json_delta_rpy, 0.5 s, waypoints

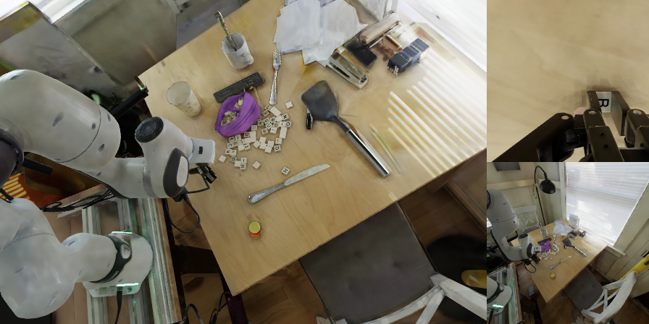R 280 190 15, 0 0 -100, -45 89 0, 17. Camera 552 -198 868, -17 41 -90, 92 -27 -29

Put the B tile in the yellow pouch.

{"arm": {"position": {"x": 13.9, "y": 18.0, "z": 53.6}, "rotation": {"roll": -0.1, "pitch": -0.2, "yaw": 0.2}, "grip": 0.00}}
